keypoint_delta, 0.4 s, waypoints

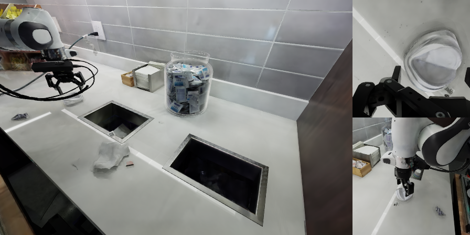R -523 357 659, 0 100 -1, -96 -1 -29, 88. Camera 399, 2 60 80, 100 -3 0

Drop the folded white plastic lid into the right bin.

R498538501496499500505500503
